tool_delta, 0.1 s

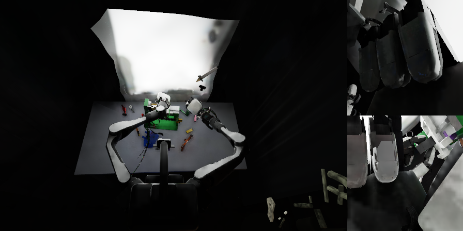R 179 1139 747, -28 88 38, 70 45 -55, 89, tips 34 133 70, 39 17 79, 26 76 4, 40 74 -8, 53 73 -26. L -55 1135 731, 33 94 2, 8 -5 100, 22, tips 37 -97 70, 36 -48 72, 20 -73 12, 33 -72 -2, 47 -71 -16. Camera 1301, 2 86 51, 100 -2 0

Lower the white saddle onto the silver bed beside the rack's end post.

R500500500500500500505t500500500i500501500m500500500 L503498507499500501478t500500500
